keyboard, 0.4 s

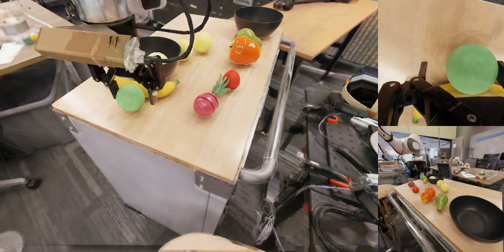R -120 266 315, 2 100 0, -97 2 25, 84. Camera 294, 0 75 66, 100 1 0

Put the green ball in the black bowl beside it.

> r2 s1 x44
